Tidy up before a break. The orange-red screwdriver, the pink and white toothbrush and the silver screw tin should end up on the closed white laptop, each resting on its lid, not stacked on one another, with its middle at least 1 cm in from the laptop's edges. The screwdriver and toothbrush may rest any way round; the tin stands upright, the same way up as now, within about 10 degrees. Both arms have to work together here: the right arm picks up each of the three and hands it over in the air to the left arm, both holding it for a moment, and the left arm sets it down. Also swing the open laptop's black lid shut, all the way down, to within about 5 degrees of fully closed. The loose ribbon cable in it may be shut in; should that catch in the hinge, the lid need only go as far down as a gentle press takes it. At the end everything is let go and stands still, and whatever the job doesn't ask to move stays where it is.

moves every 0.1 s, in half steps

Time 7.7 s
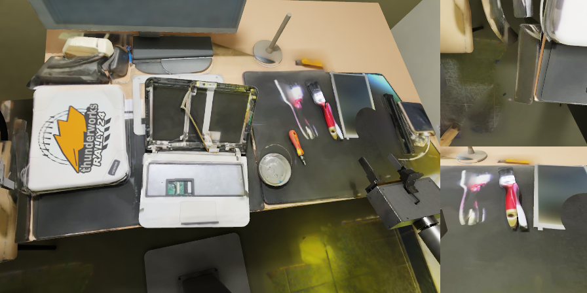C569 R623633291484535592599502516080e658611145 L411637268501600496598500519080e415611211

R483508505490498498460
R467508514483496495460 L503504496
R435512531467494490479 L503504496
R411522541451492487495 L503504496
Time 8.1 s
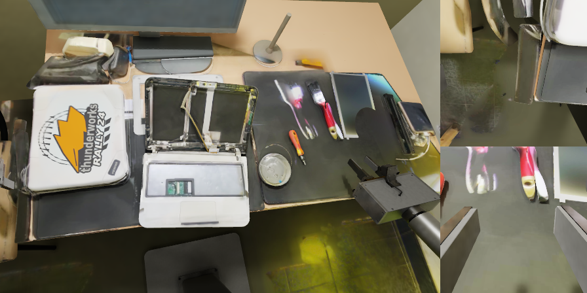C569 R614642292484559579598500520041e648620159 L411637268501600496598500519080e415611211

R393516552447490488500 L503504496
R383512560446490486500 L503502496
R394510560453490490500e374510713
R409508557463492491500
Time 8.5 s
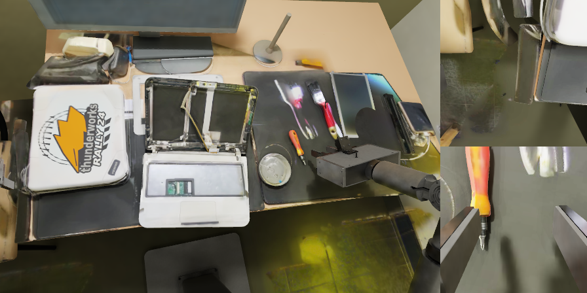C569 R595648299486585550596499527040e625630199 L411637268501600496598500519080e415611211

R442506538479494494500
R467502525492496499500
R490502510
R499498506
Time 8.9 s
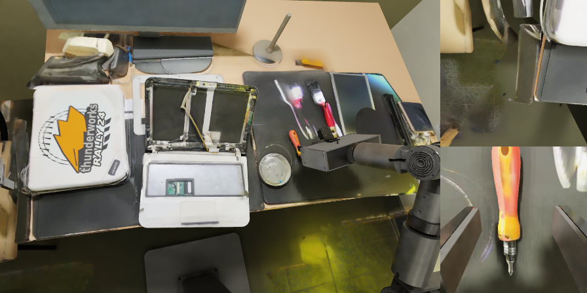C569 R587652303488591539595500530040e617627212 L411637268501600496598500519080e415611211

R501496504
R501496504
R501494504
R501494504
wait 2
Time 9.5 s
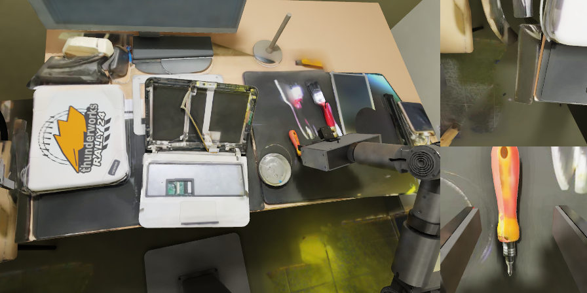C569 R587651304488591539595500530040e617627212 L411637268501600496598500519080e415611211

hold
R495512495491496496494
R492526490479494492494
R492530497485494495500
R494534501492496499500
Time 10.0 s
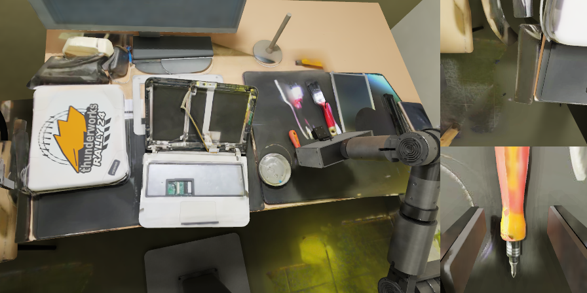C569 R586656303490595530594500533034e616626216 L411637268501600496598500519080e415611211

R500532498
R500524498
R500512498500500500465
R500504498500500500465
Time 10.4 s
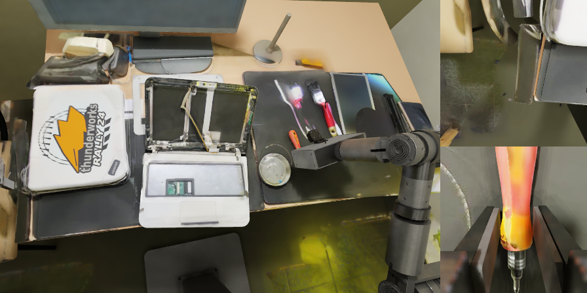C569 R586660302490595528594500533018e616626215 L411637268501600496598500519080e415611211

R500500500500500500482
R500500500500500500483
R500500500500500500483
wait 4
R498488500 L520494504505508497460
R498474500 L539488509507516495460
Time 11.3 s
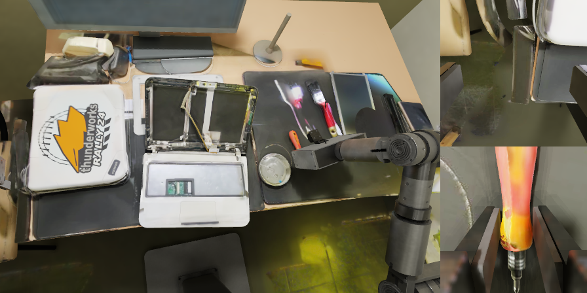C569 R586659302490596528594500533018e616626216 L414636268502600498599498516053e416612211

R481448491500486500490 L574478515514530490480
R467428478500474500490 L606468521519544487495
R445420468502458500490 L624464522523550484500e525502509
R428418461504446501490 L628462525523552484500e519500509
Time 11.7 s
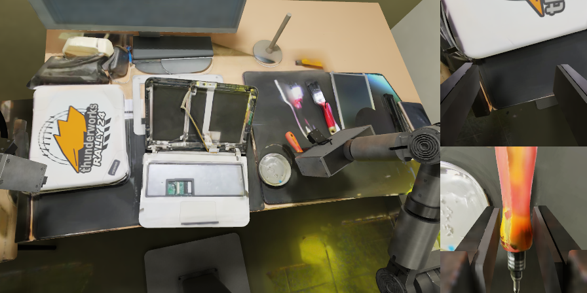C569 R579647297485596525586500551018e614624221 L433630272512599508599489487041e421612213

R416422460502440500490 L628464523523552484500
R411430466502436500490 L628466523523552484500
R407440475502436500490 L628470523523552484500
R406446483502436500490 L630470523523552484500e509492516
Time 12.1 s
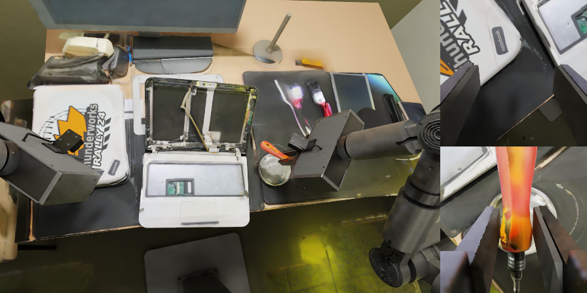C569 R558631288474596514547500588018e607618234 L465622278531593518581484443041e427612216

R404458491502434502490 L630470523523552484500e507488518
R401464498502434502490 L626474523523552486500
R406478505500440500490e474448566 L628476523523550484500
R408484512500442500490e476444567 L632476522524552482500
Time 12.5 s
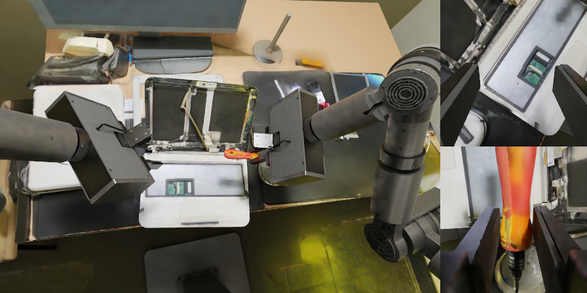C569 R539626286469595501506501600018e601610245 L489617282547586519554488417041e430610219

R438490515502458498490 L626480521523550484500e509476530
R459492513502474498490 L618482519521548485500e504470535
R479496506500486500490 L583488515516536493500
R493498503 L555492512509522494500
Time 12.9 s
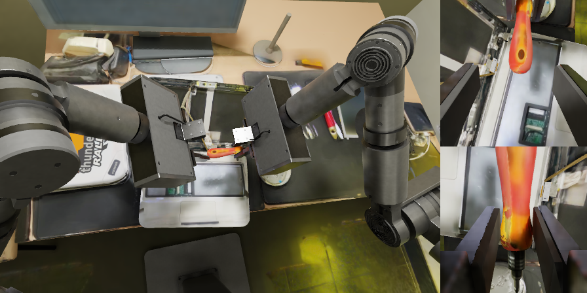C569 R530625289470595494483500599018e597603252 L514613286562578512520499402041e433605225

L528496505505510497500
Re509498508 L506500501e489492506
Re509498508 Le487494506
L496500501
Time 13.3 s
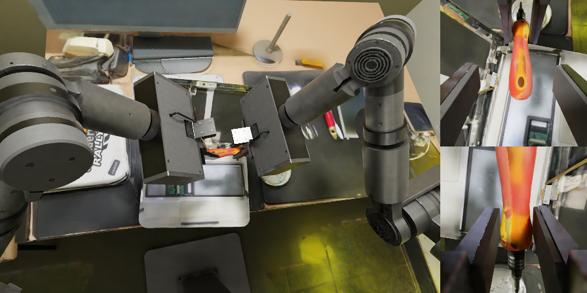C569 R530625288470595494482500598018e598603252 L517613286563576511517500402041e433604226

hold
hold
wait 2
L504510499
L508522499
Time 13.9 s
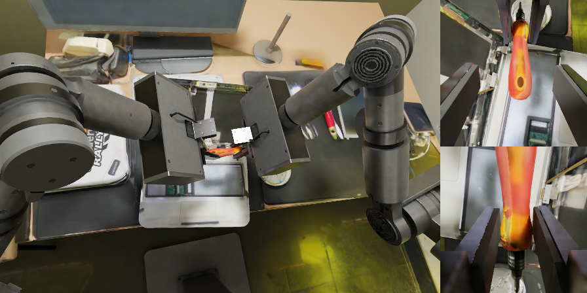C569 R530625288470595494482500598018e598603252 L517613286563576511517500402041e433604226

L514538499
L519548495e484512487
L513546494e478508488
L500544498
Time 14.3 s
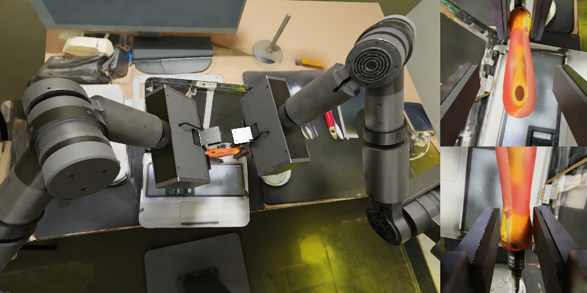C569 R530625288470595494482500598018e598603252 L520620286564576512518500402041e431606224

L502532498
L502522498
L500510498500500500460e488500500
L498504500500500500460e486498501
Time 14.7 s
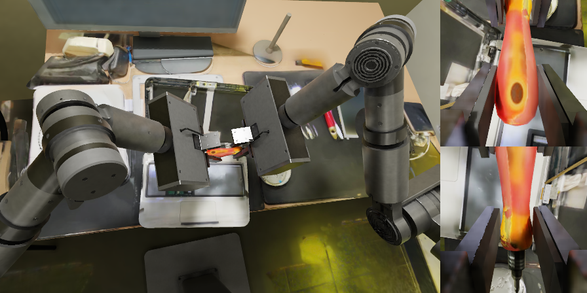C569 R530625288470595494482500598018e598603252 L521625286564576511518500402020e430607223

L496502499500500500480
L500500500500500500481
L500500500500500500481
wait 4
R500500500500500500516
R500500500500500500516
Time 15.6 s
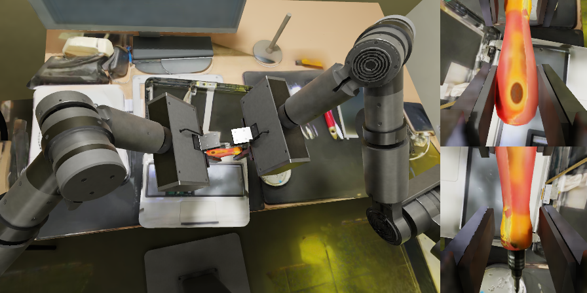C569 R530625288470595494482501598024e598603252 L521626286564576511518500402020e429607223

R500500500500500500509
hold
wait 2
R512494502 L486500499
R526490505500504500500 L470500497
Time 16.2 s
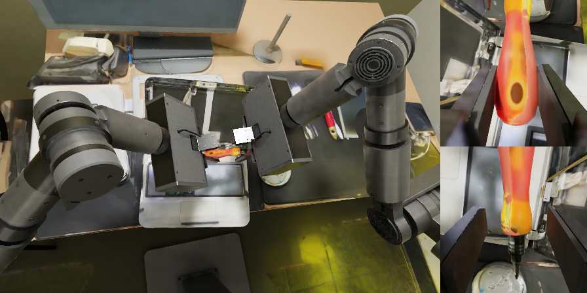C569 R531624289470595494483500598033e599603252 L519626286564576511517500402020e427607222

R556494516502516500500 L433498498500496500490
R581498525502526502500 L404496501
R603512535502542502500 L380498511500494502490
R615522541501556504500 L367498519500490502490
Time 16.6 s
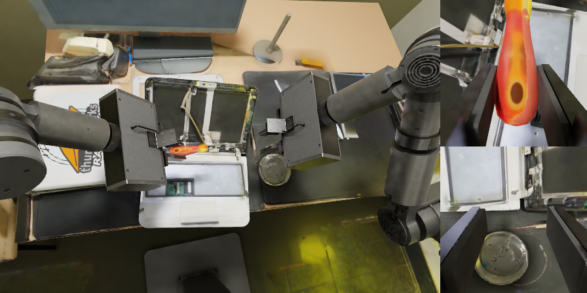C569 R548624294468595503507499600033e610608250 L499625287563576513520500402020e415607218

R620530542501558504500e587544469 L363502526500490500490
R624536543504558503500e588540463 L363508530500490502490
R625538541504558503500 L366516535500490502490
R623540538501560504500 L365520537500490500490
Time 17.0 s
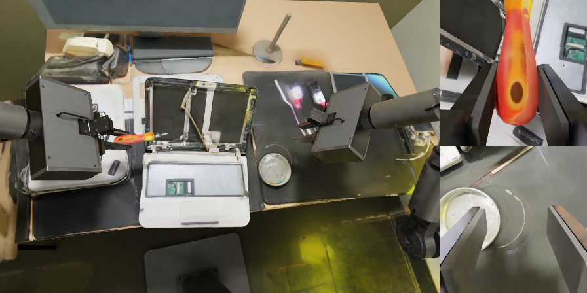C569 R573631304470593520550498587033e625616242 L471627292563576516526499403020e400604213

R619544538501558504500 L367526541500488502490
R617544537501556504500 L372530544500490502490
R618546535502556502500 L380534546500492502490e472482497
R618548535502558502500 L384534546500492500490e481480505
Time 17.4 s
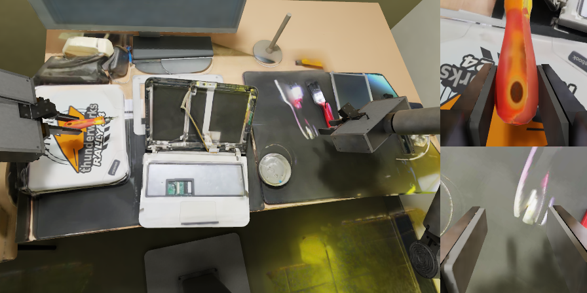C569 R598639313479592534582498557033e635622232 L445634302561577520531500405020e392600211

R610548532501554504500 L419524534498492498490
R604548531501550504500 L445516523498494500490
R576536520500536502500 L476508512
R549524511500522502500 L493500505
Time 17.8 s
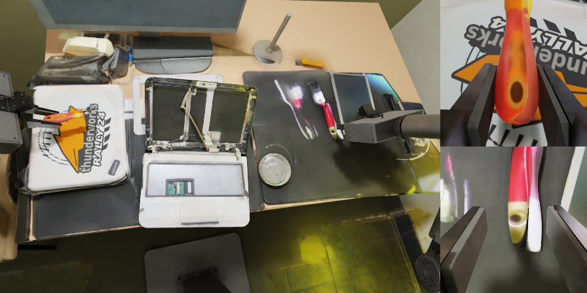C569 R616647319488591540596500529033e639624226 L436637306560577521534499406020e390598212

R523512506500510502500
R508506499
hold
hold
hold
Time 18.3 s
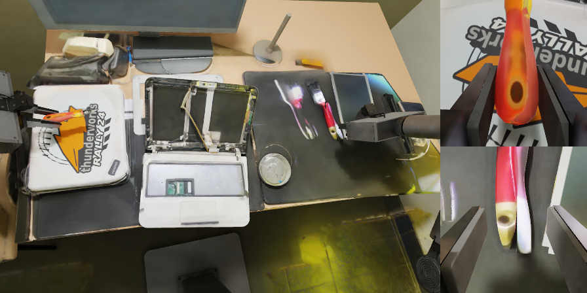C569 R618648320489591540597500526033e639624225 L436637306560577521534499406020e390597213

R506512489490500490486 L493512517
R512524478481500482486 L486524534
R509526483475498479495 L481532551
R508532487472498477500 L479538561
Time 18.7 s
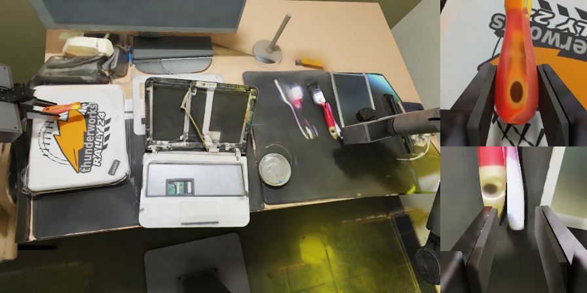C569 R620653316499596527596493526020e638622230 L432641312560577522534499406020e391594217

R506524499479498482500 L488538547
R504520503485498491500 L495538528
R508512503491500496500 L500528512
R513504506 L501516504
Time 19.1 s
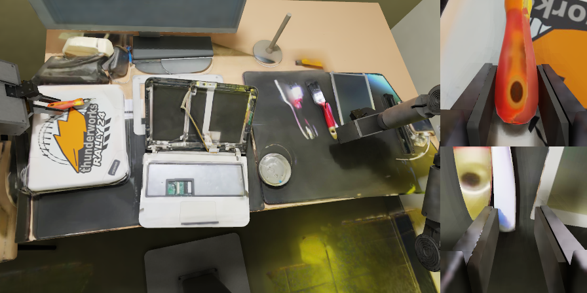C569 R622658316508599515595488528020e637619237 L430649319561577522535499406020e395590223

R517502507496500497500 L500508500500500500519
R517502505494500497500 L500502500500500500519
R511500504 L500500500500500500510
R508498503496500499500
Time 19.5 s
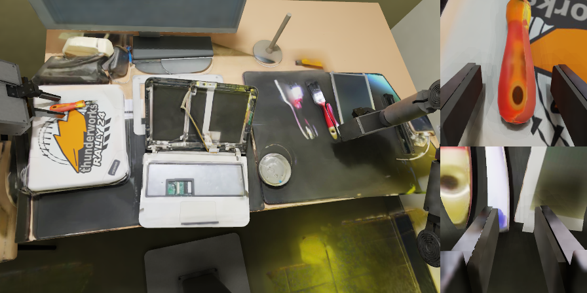C569 R625658317509599512595488528020e638618239 L430650319561576522535499406039e395590224

R498500500494500499500
R488500500494500499500
R488500498
R494498501
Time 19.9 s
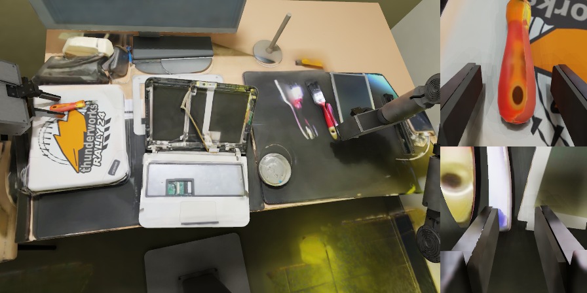C569 R624658316510599509595488529020e637617241 L430650319561576522535499406039e395590224

R500500500
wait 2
R494500499
R488502498498500500500
R492506499496500497500
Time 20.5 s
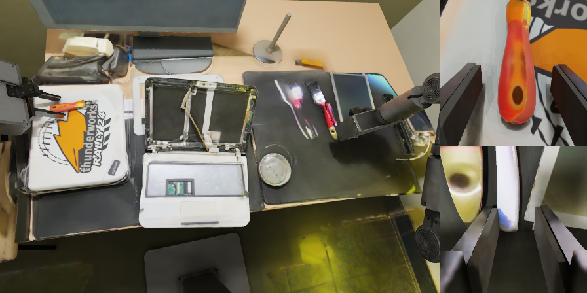C569 R623659316510599508595488529020e636617241 L430650319561576522535499406039e395590224

R498506500
R506504501498500500500
R513502504
R513500504
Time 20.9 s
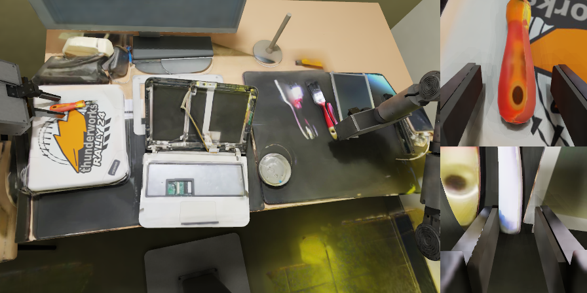C569 R624659316511599507595488529020e636617242 L430650319561576522535499406039e395590224

R510500502498500500500
R498500500
R488500498
R491500496
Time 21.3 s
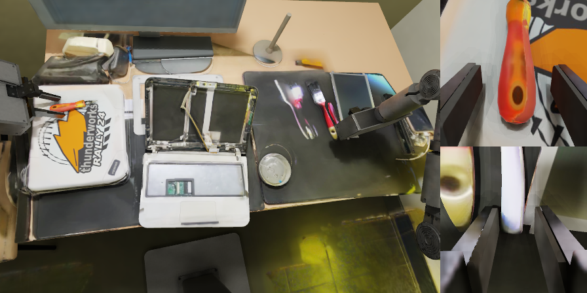C569 R624659316511599506595488529020e636616242 L430650319561576522535499406039e395590224

hold
hold
hold
R500506502496500499500
R500512502494500499500
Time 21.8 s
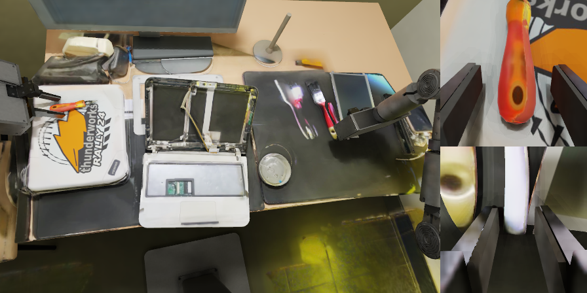C569 R624660316511599505595488529020e636616243 L430650319561576522535499406039e395590224

R500508502498500500489
R500502500500500500489
hold
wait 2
R500500500500498500504
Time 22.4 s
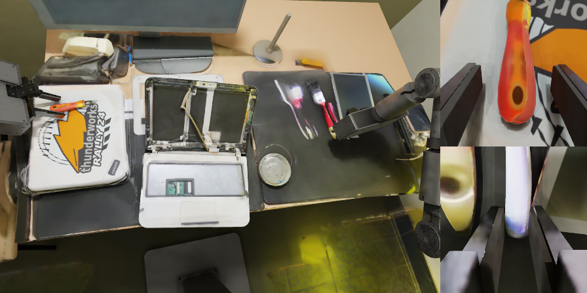C569 R624661316511599503595488529013e636616243 L430650319561576522535499406039e395590224

hold
hold
hold
R498486500 L502488498
R496474497 L504474499
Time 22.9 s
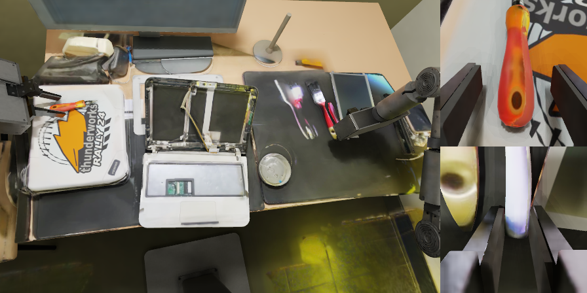C569 R624659316511599503595488530013e635616244 L431648319561576522535499406039e395591223

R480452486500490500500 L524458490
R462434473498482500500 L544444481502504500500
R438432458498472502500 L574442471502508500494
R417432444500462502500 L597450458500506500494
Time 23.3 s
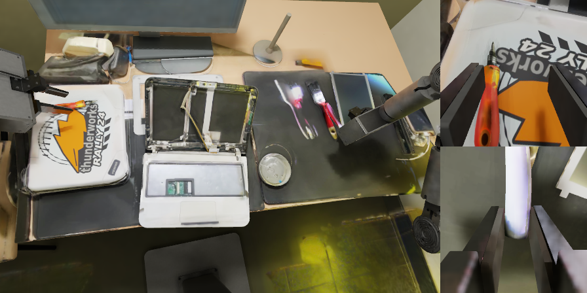C569 R616648310511599503590489542013e633615246 L439637316561577521533500406035e395593221

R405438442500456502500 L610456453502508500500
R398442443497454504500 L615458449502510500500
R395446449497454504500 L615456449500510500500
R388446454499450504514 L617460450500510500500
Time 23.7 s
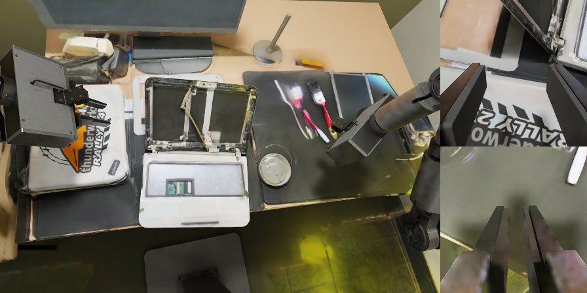C569 R593635296507600504568492573012e624613248 L465627305561577517528500404034e401599220

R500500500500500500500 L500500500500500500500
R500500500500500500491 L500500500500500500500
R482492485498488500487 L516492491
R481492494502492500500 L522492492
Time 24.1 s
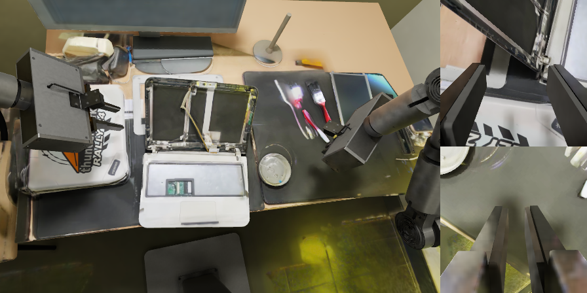C569 R589633294506600504564493577009e621612249 L470626303562577517526500403034e403600220

hold
hold
R512510512499506504516
R522520524501510506516
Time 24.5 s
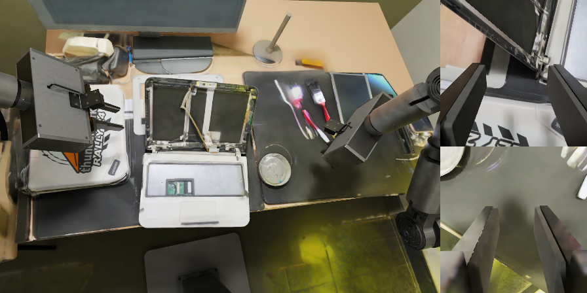C569 R590634296505600505566493575022e623613248 L470626303562577517526500403034e403600220

R545540545504518511500
R564556562505524515500
R569564559501524514500
R563566554500522512500
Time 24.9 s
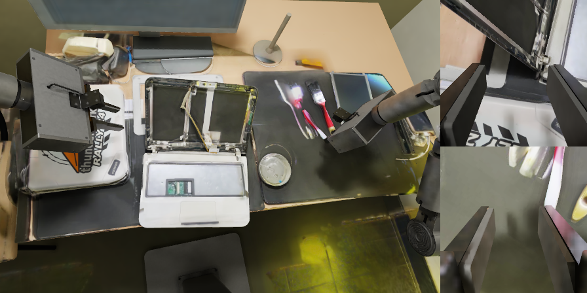C569 R602645309496600508577498564024e630616244 L470626303562577517526500403034e403600220

R546560537499514506500
R531552522496506499500
R516536511
R509522506
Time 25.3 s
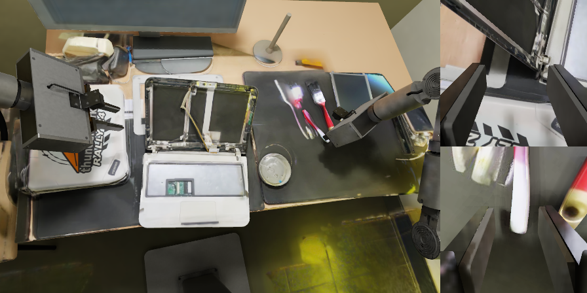C569 R607655314495600507580500560024e634616243 L470626303562577517526500403034e403600220

R504510501
hold
hold
hold
R500502500498502500500
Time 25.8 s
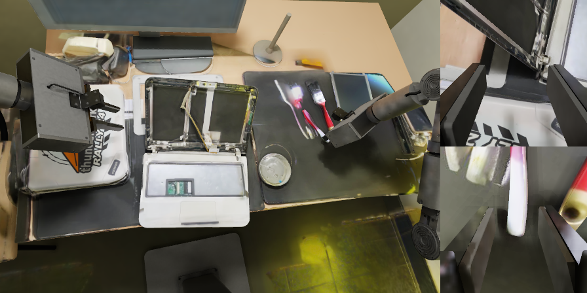C569 R607656314495600506580500560024e634617242 L470626303562577517526500403034e403600220

R500504500
R500506500498502498500
R500504500
R500504500
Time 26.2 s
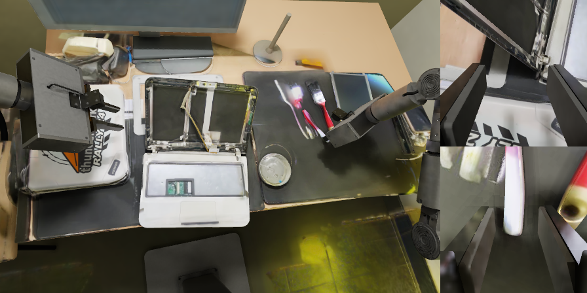C569 R608656314496600505581500559024e634616243 L470626303562577517526500403034e403600220

R500506500498502500500
R500506500496504499500
hold
R500502500
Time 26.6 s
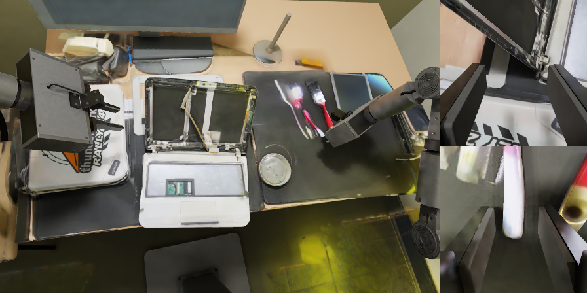C569 R608657314496600504582501558024e633616243 L470626303562577517526500403034e403600220

R500504500498502498500
R500506498
R500504500
R500504500498502500500
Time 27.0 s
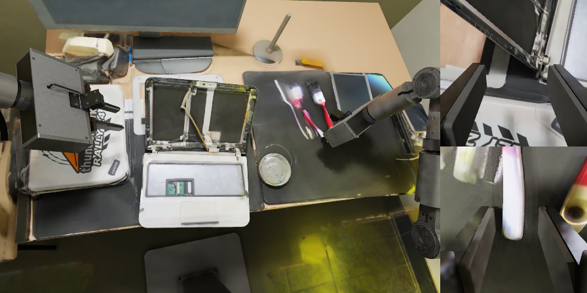C569 R608658314497600503582500557024e633616243 L470626303562577517526500403034e403600220

R500506500
R500504500498504498500
R500504500
R498504500
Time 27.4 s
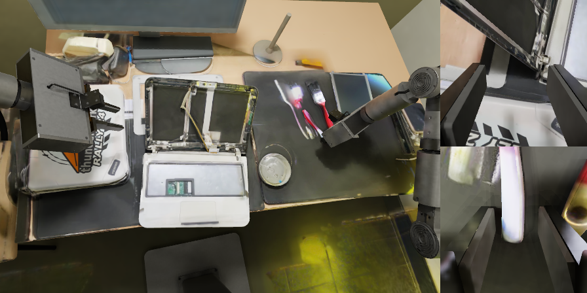C569 R608659313498600502583500555024e632616243 L470626303562577517526500403034e403600220

R500504498
R500504500498502500500
R500506500
R500504500
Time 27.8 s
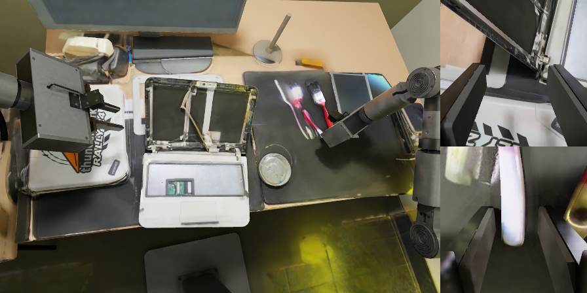C569 R608660313499600502584500555024e632616243 L470626303562577517526500403034e403600220

R500504500
R500504500498500498500
R500504498
R500504500
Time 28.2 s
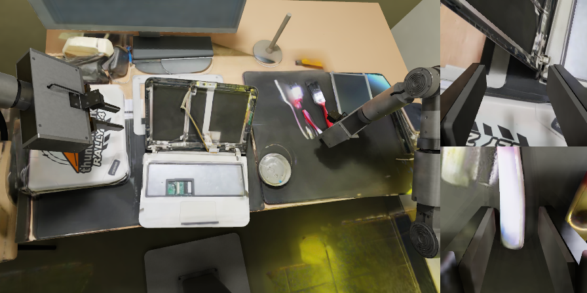C569 R608661313499600501583500555024e632616243 L470626303562577517526500403034e403600220

R500506500
R500504500
hold
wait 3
R500502500498500500500
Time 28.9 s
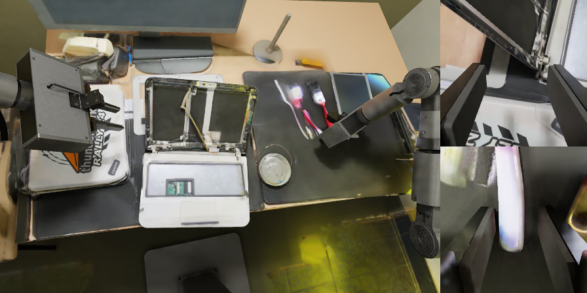C569 R608661313500600501584500555024e632616243 L470626303562577517526500403034e403600220

R498504500496500499500
R500502502498500500484
R500500500500500500484
R502500500500500498495
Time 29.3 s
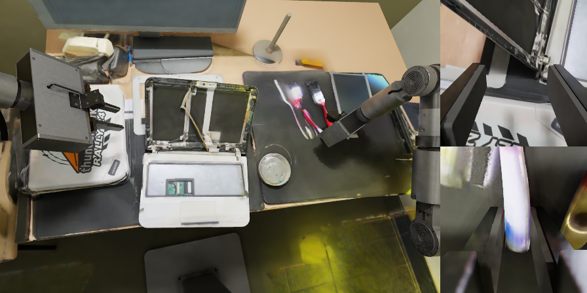C569 R608662314500600500584500555013e632616244 L470626303562577517526500403034e403600220

R500500500500500498495
R500500500500500500495
R500500500500500500504
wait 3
R500488500
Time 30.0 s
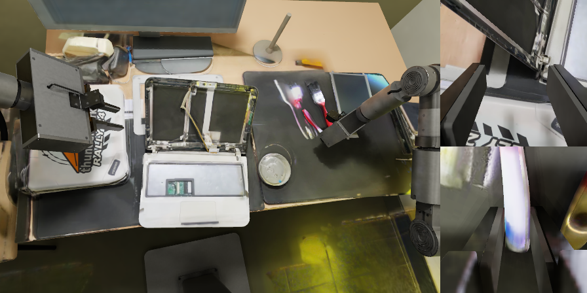C569 R608661313501600500584500555013e632615244 L470626303562577517526500403034e403600220

R500476500
R500484502
R500494502
hold
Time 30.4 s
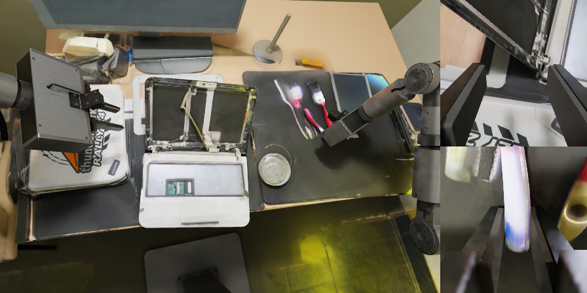C569 R608659313501600500584500555013e631615245 L470626303562577517526500403034e403600220

hold
R500486500 L518492493
R498474500 L535484486
R480452486500492500500 L568472472
R466434474500484500500 L597462458500504498500
